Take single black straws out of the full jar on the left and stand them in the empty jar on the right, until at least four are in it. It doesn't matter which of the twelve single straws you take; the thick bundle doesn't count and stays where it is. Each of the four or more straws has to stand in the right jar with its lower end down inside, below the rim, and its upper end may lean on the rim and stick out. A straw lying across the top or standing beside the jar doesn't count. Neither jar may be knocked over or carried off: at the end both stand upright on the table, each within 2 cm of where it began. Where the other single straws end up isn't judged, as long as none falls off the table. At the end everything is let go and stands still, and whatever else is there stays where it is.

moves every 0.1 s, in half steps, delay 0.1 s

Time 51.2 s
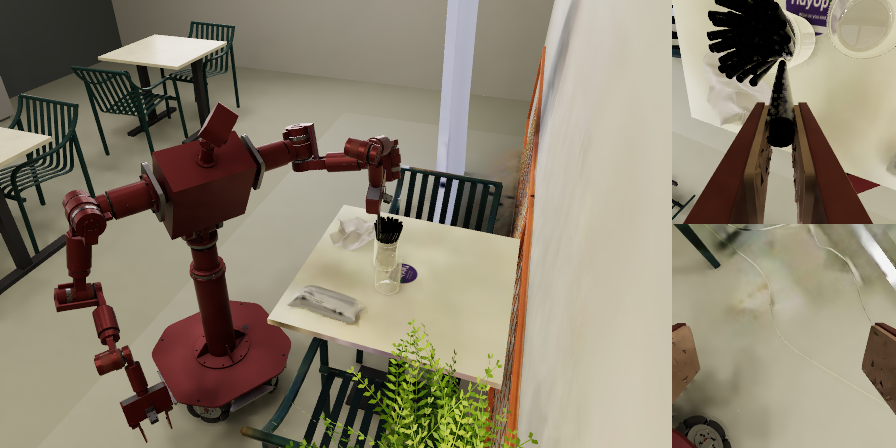C534 R359874493524591466418501442074e296791571 L538739620507593536478537410008e550697657 E544549

L500484500494496510500
hold
hold
hold
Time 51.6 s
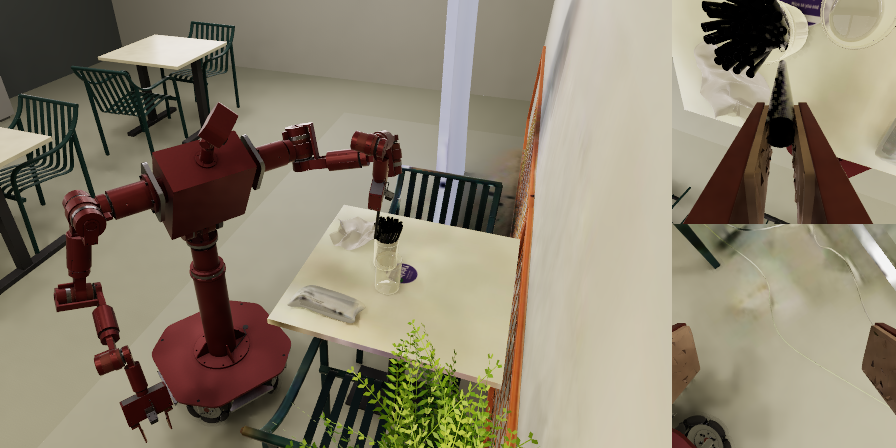C534 R359874493524591466418501442074e296791571 L538737619501594533478533408008e551694660 E544549

L498502482490502492500e500502500
L494498442465506475500e501506498
L487486413445508466500e501510498
L485480428453508474500e501508498
L493490471481504490500e500502498
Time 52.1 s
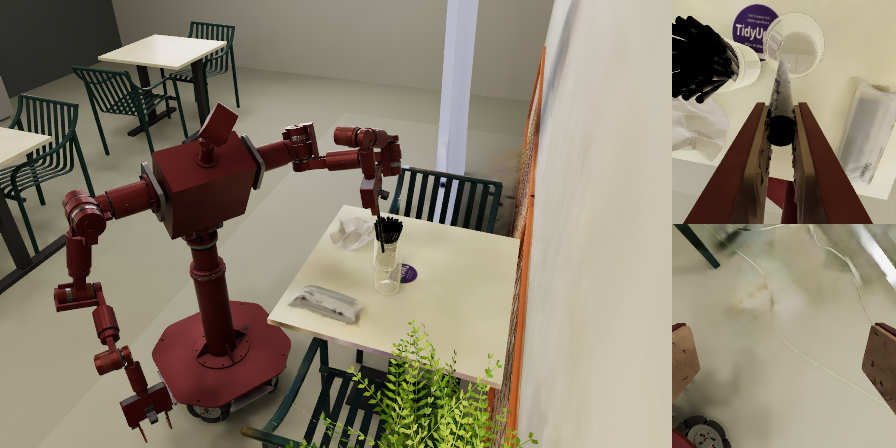C534 R359874493524591466418501442074e296791571 L536734607519598505477510403008e551695659 E544549

L499500494
hold
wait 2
L508522498e503514503
L521576493e510550514
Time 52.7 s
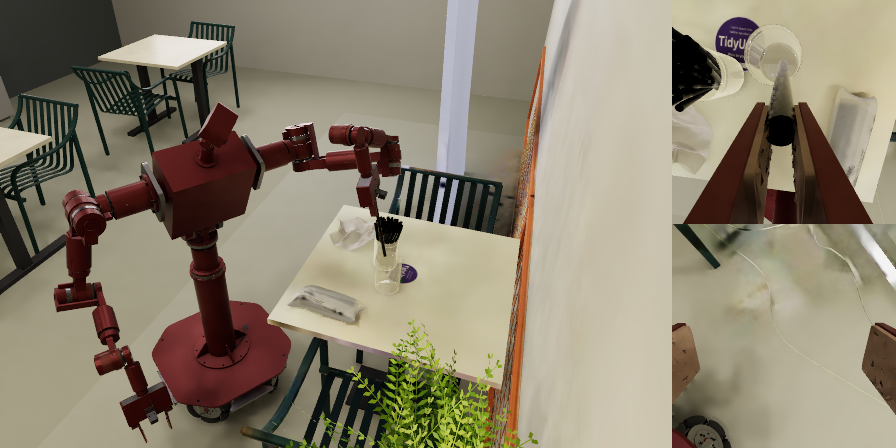C534 R359874493524591466418501442074e296791571 L536734604521598500477505403008e551697660 E544549

L533630492500498500500e511584528
L535658502e510598541
L526646514e504588544
L514596515502502500500e500556533
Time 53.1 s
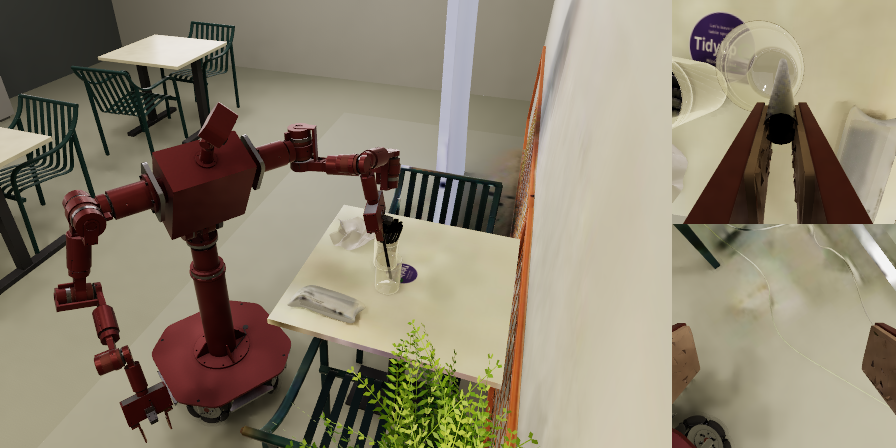C534 R358874493524591466418501442074e296791571 L542761603522598500478504403008e553711665 E544549

L504540509e499522513
L501508504
hold
hold
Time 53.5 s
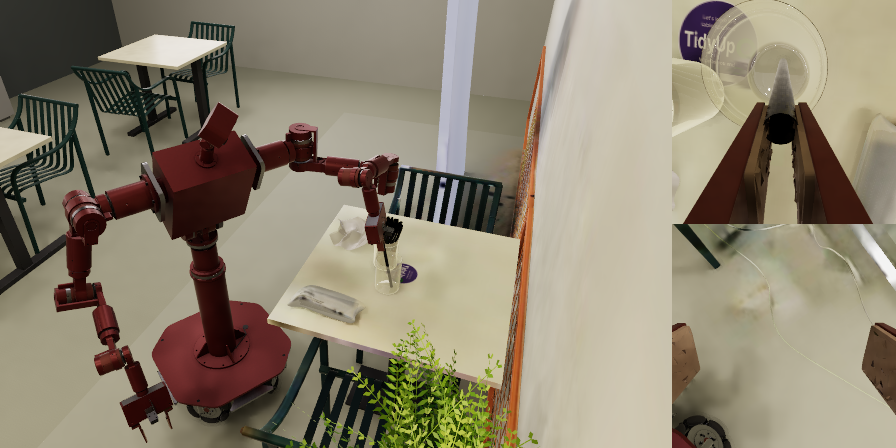C534 R359874493524591466418501442074e296791571 L543770605522598501477506403008e553718668 E544549

hold
L500500500500500500514
L500500500500500500511
hold
hold
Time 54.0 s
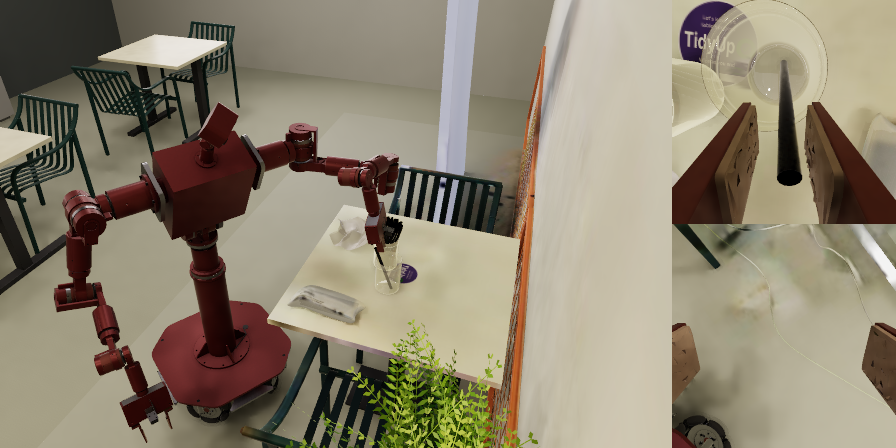C534 R359874493524591466418501442074e296791571 L543770605522598501477506403020e553718668 E544549

hold
hold
L500490500
L500478500
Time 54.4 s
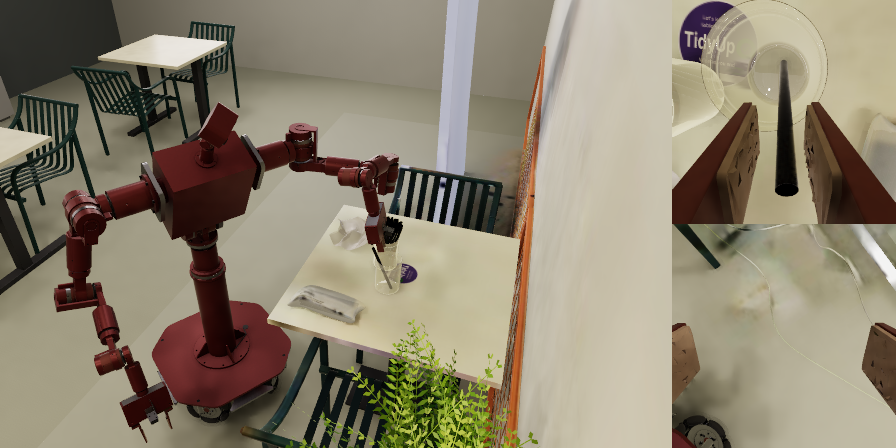C534 R359874493524591466418501442074e296791571 L543770605522598501477506403019e553718668 E544549

L500472500
L500472500
L500472500
L500484500
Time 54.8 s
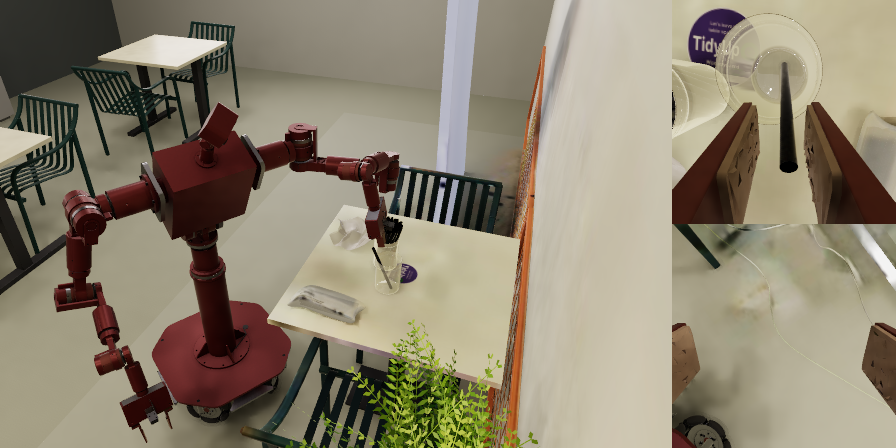C534 R359874493524591466418501442074e296791571 L544765605522598500477505403019e553715668 E544549

hold
Le499510496
Le499510496
hold
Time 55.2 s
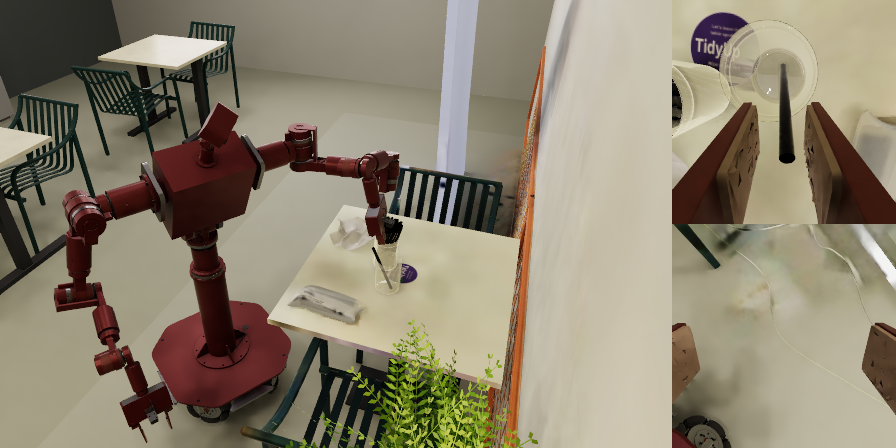C534 R359874493524591466418501442074e296791571 L543762605522598500477505403019e553714667 E544549

hold
hold
L498510511503492503500e500504502
L497528538513472509500e499510506
L494546569524452515500e500514510
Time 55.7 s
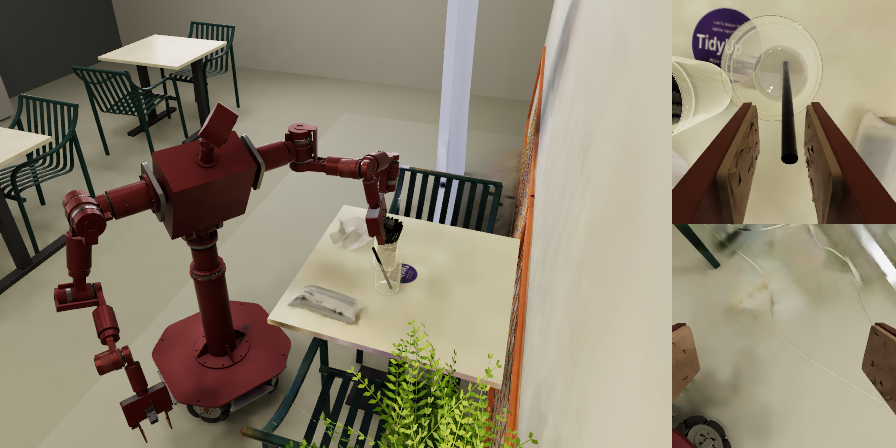C534 R359874493524591466418501442074e296791571 L543764607520598503482507402019e553716667 E544549

L488552587533440517500e499518515
L485546590534438514500e499520515
L483534576531448509500e499518515
L487518548520468506500e500510508
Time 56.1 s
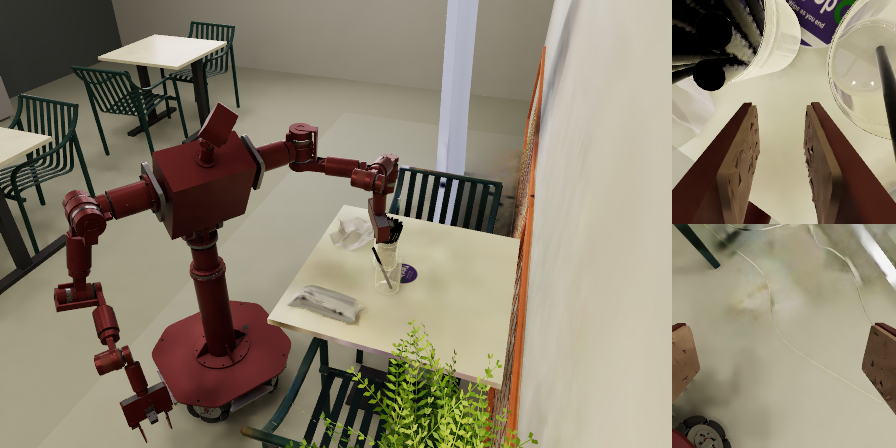C534 R359874493524591466418501442074e296791571 L541774624502595530523529407019e553719670 E544549

L494506518507488502500e499504504
L499502504
hold
hold
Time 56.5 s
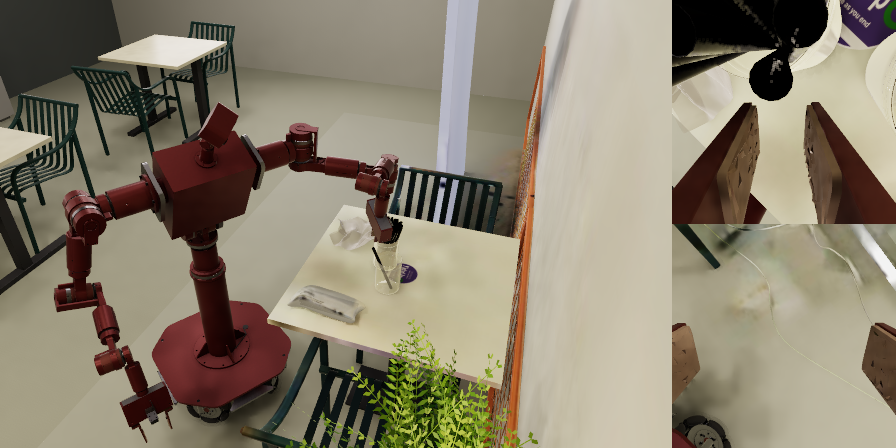C534 R359874493524591466418501442074e296791571 L540775629497593536531535412019e553720671 E544549

hold
L509498504e501498504
L527494510e501496512
L529494511e501496514
L514498507e501498506
hold
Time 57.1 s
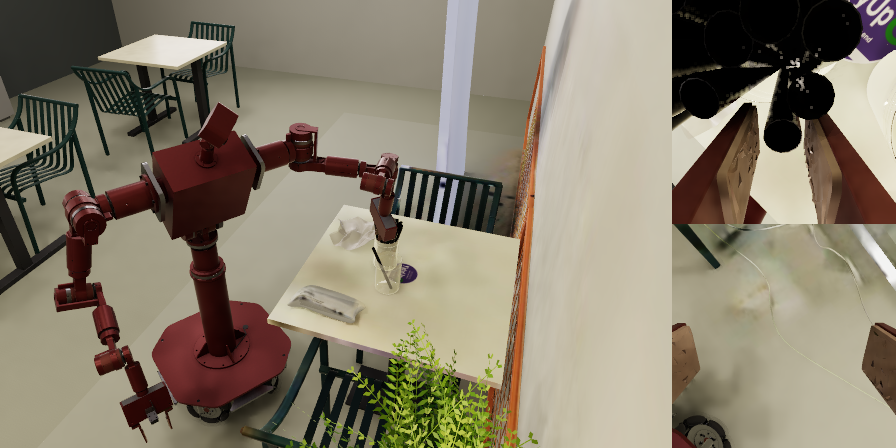C534 R359874493524591466418501442074e296791571 L543775631496593537531536412019e553720673 E544549

hold
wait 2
L500500500500500500495
L500500500500500500495
L500500500500500500494
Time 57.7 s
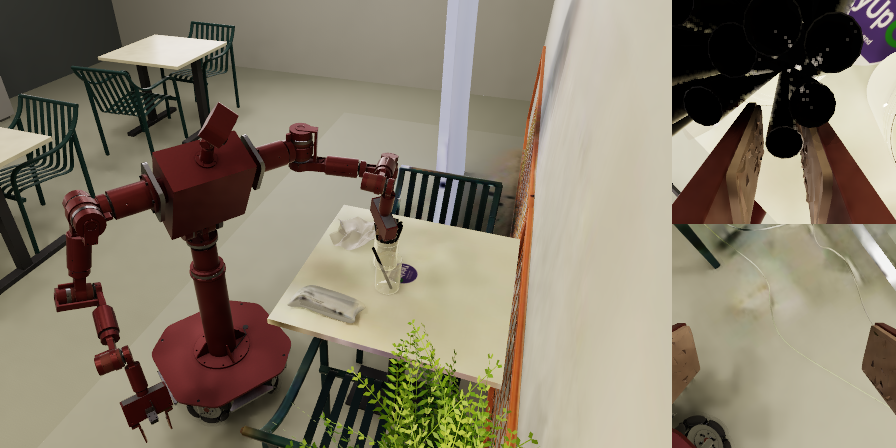C534 R359874493524591466418501442074e296791571 L544775631496593537532536412015e553720674 E544549

L500500500500500500494
L500500500500500500495
L500500500500500500495
L500500500500500500495
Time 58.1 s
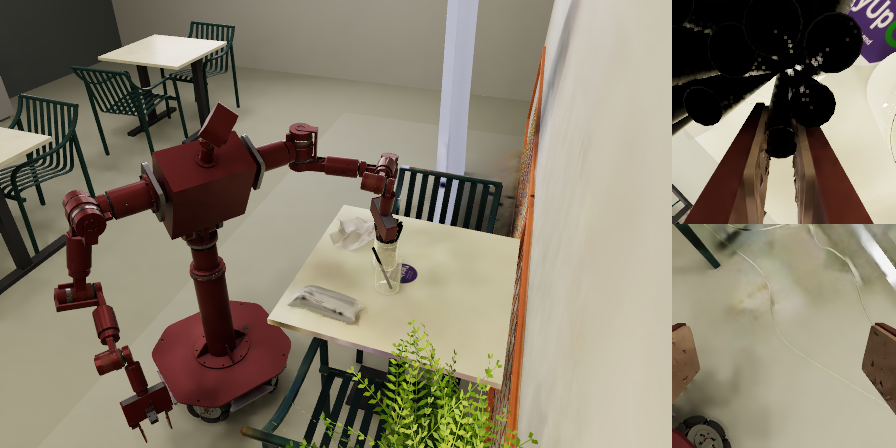C534 R359874493524591466418501442074e296791571 L544775631496593537532536412008e553720673 E544549

L500502500500500500495
L501490496500500500506
L502478491
L502474489
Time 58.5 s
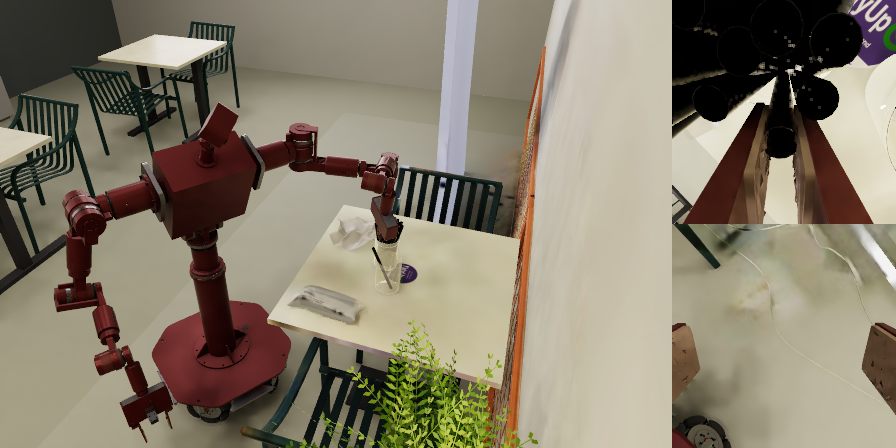C534 R359874493524591466418501442074e296791571 L544773631497593537532536412008e553719673 E544549

L500474490
L500476490
L502476489
L500480492
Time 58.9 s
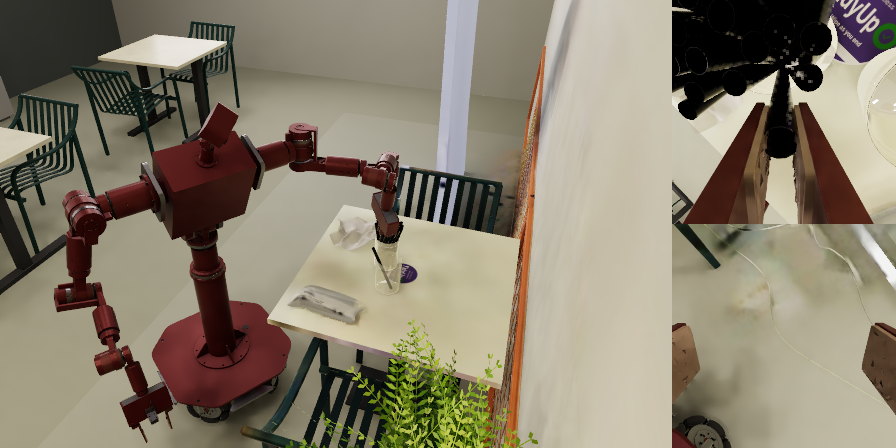C534 R359874493525591466418501442074e296791571 L545768628497593537532536412008e553716670 E544549

L500480492
L502476491
L502474489
L500476490
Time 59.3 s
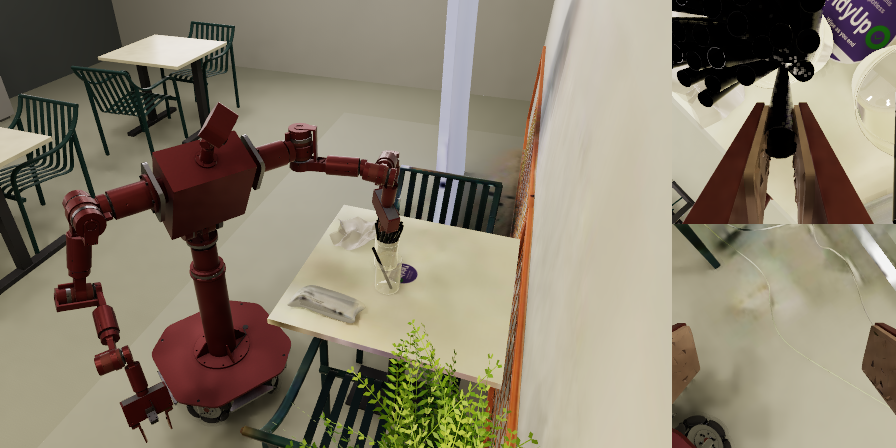C534 R359874493525591466418501442074e296791571 L545763627497593537532536412008e553714668 E544549

L500476490
L502474489
L502480491
L500482492
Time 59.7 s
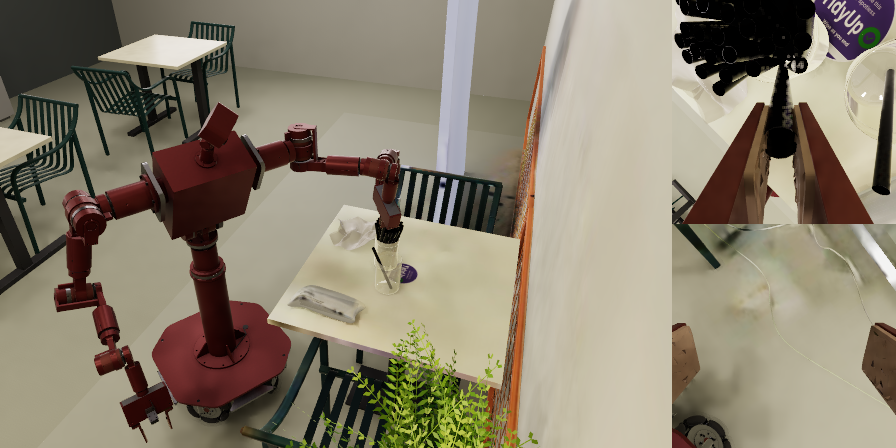C534 R359874493525591466418501442074e296791571 L545758624497593537532536412008e553711665 E544549

L500478492
L502474489
L502474489
L500474490
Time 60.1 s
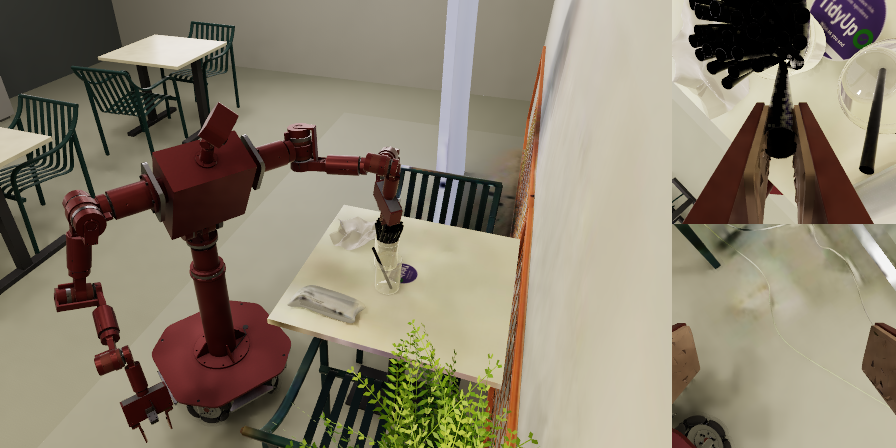C534 R359874493525591466418501442074e296791571 L545753623497593537532536412008e552708663 E544549

L500474490e498470490
L500482492e499470494
L502480491
L502476491
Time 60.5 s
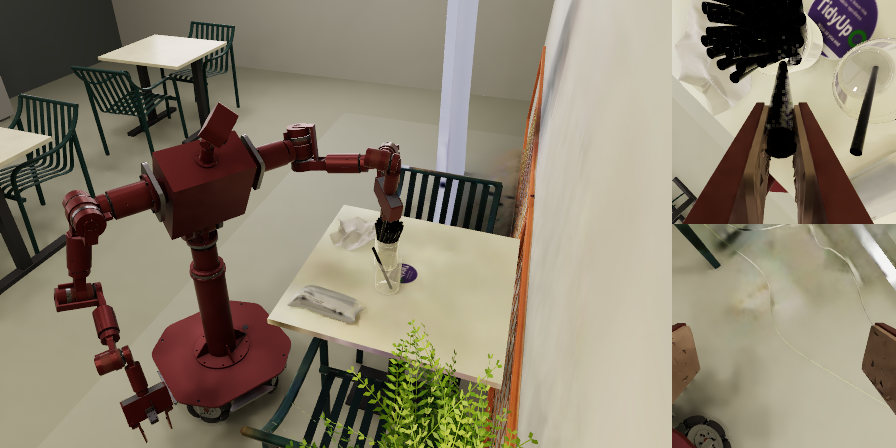C534 R359874493525591466418501442074e296791571 L546747621497593536532536412008e552703660 E544549

L500476490
L502474489
L502474489
L500474490
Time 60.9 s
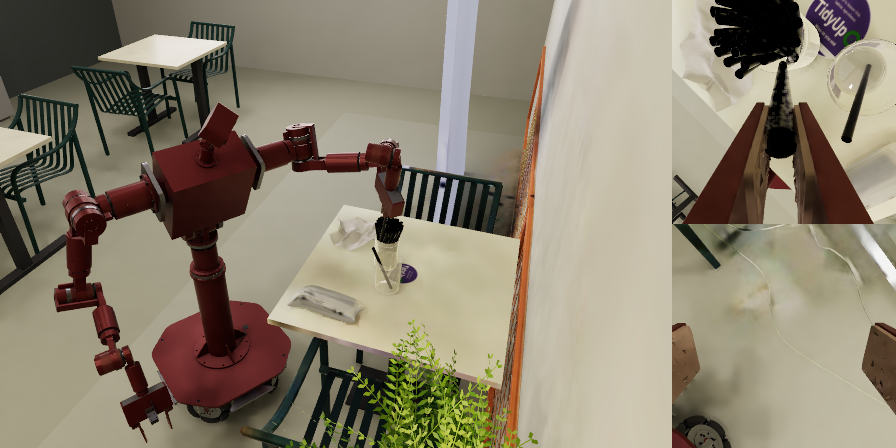C534 R359874493525591466418501442074e296791571 L546742618497593536532535412008e551699658 E544549

L500482492e495470495
L501494496e498478500
hold
hold
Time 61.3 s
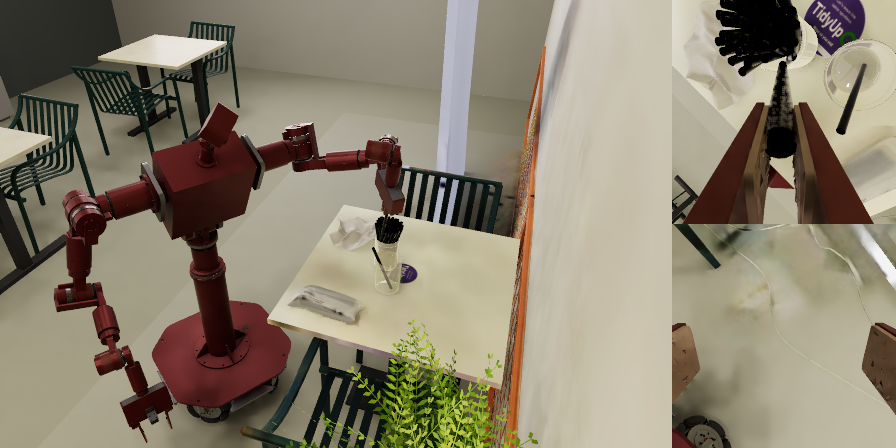C534 R359874493525591466418501442074e296791571 L546739617497593536532535412008e550695657 E544549

hold
L495500497497502497500e500500502
L487496491487508489500e503504512
L477492483473514482500e507506521
L470488476464518478500e508508527
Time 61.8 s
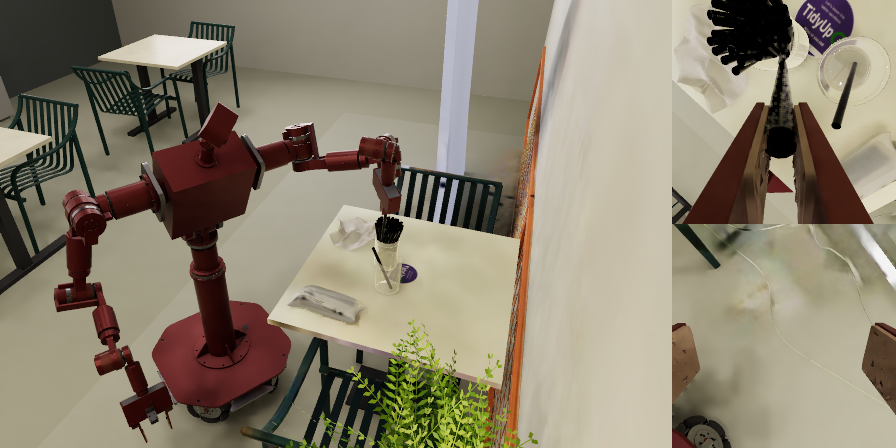C534 R359874493524591466418501442074e296791571 L544738616504595530529527408008e550696658 E544549

L468484479461518476500e508508527
L472484484467514481500e506508523
L481488490479508489500e503506514
L493496496491502496500e501502504
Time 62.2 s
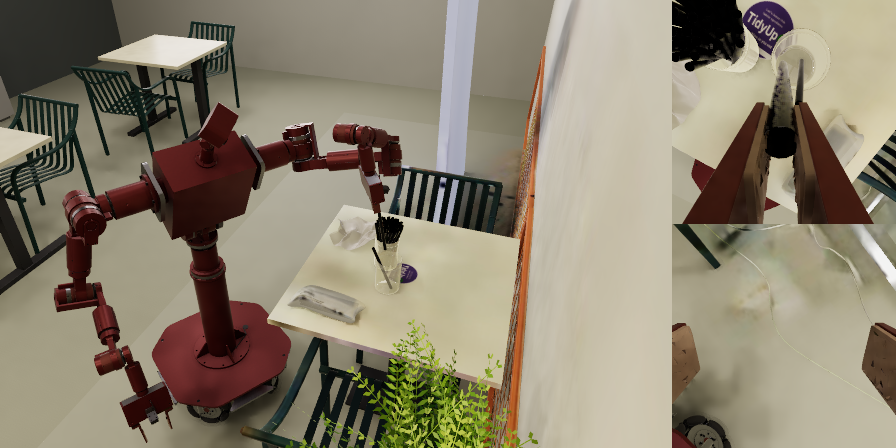C534 R359874493524591466418501442074e296791571 L537735612521598503520499402008e552697664 E544549

hold
hold
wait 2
L505522497e503514503
L520576491500498500500e506548515
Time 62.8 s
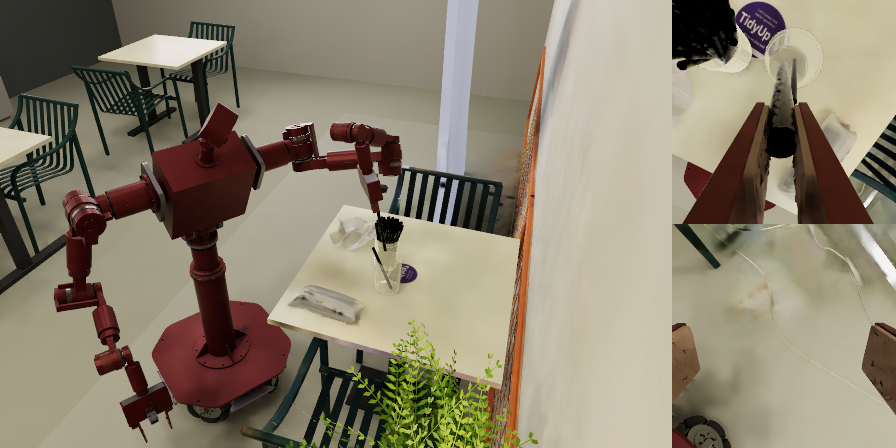C534 R359874493525591466418501442074e296791571 L537735611521598500520496402008e552699665 E544549

L533632490e507582531
L535658500e504594544
L528646512e499584548
L514596515502502500500e496554536
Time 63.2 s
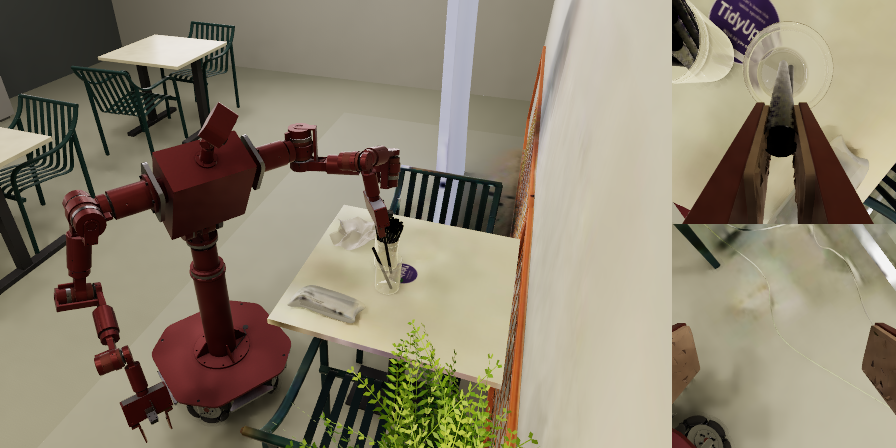C534 R359874493524591466418501442074e296791571 L544762609522598500521495402008e553713671 E544549

L502540510e497522515
L500508502
hold
hold
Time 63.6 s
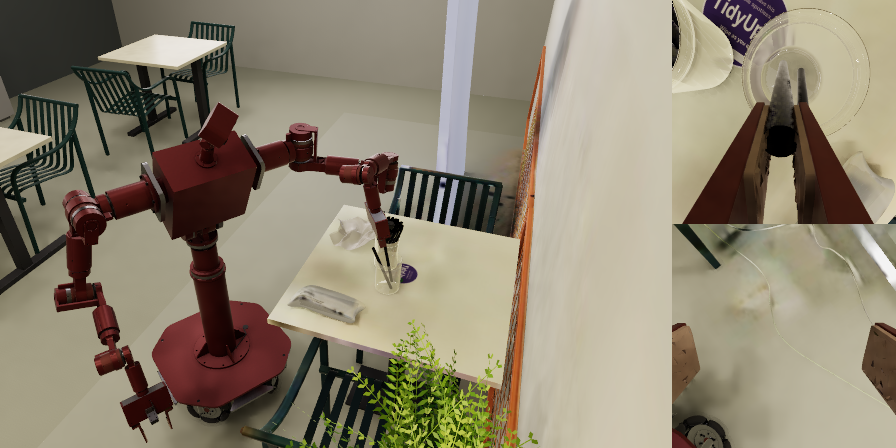C534 R359874493525591466418501442074e296791571 L545771611522598501520497402008e553719674 E544549

hold
L500502500500500500514
L500502500500500500511
hold
hold
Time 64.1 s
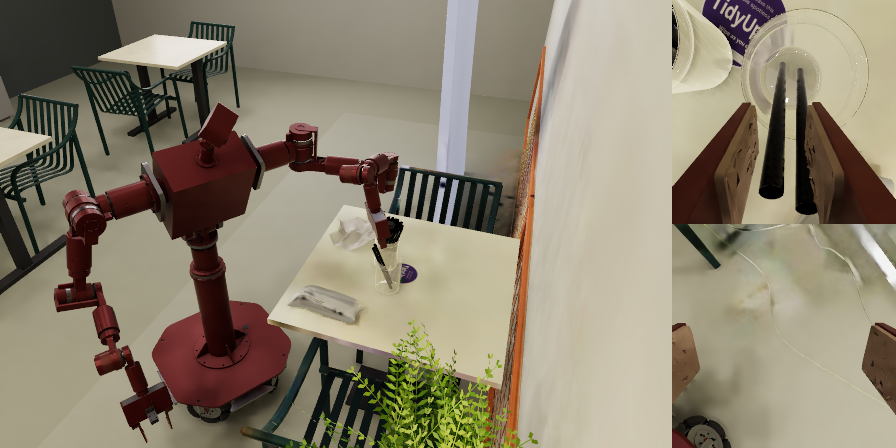C534 R359874493525591466418501442074e296791571 L545771611522598501520496402020e553719674 E544549

hold
hold
L500488500
L500476500
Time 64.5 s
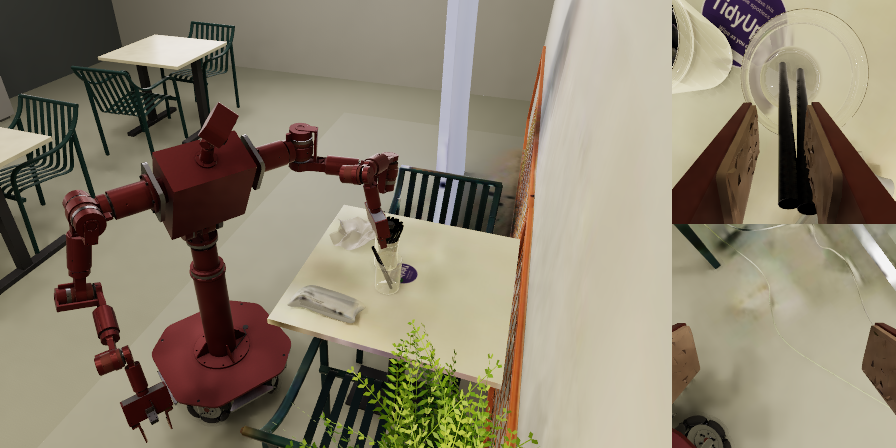C534 R359874493525591466418501442074e296791571 L545771611522598501520496402019e553719674 E544549

L500472500
L500472500
L500474500
L500486502
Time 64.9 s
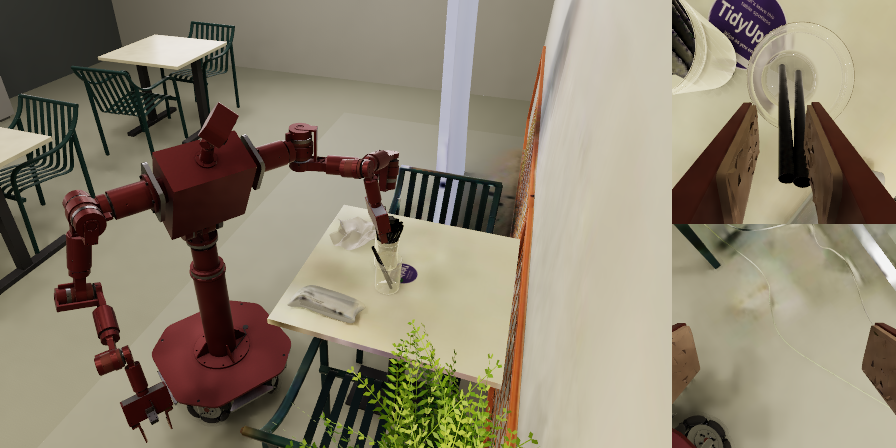C534 R359874493525591466418501442074e296791571 L545765611522598501520496402019e553717674 E544549

Le499512496
Le499512496
hold
hold
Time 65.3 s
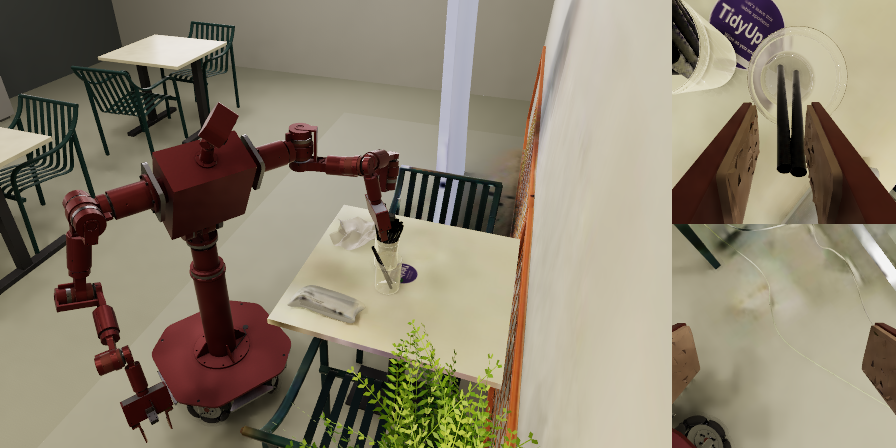C534 R359874493525591466418501442074e296791571 L545763611522598500520495402019e553717673 E544549

hold
L500510510506496507500e500502500
L502530536519488520500e499510502
L500548562533478533500e499516504
L492550572538474540500e497518507
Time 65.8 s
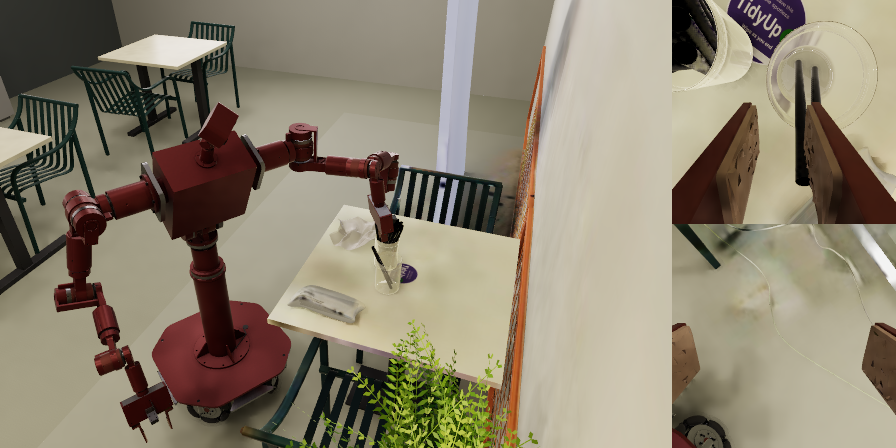C534 R359874493525591466418501442074e296791571 L545766614515599507524503403019e553718673 E544549

L489538564532476538500e497516507
L489522542521484526500e499512506
L495508515509494510500e500504502
hold
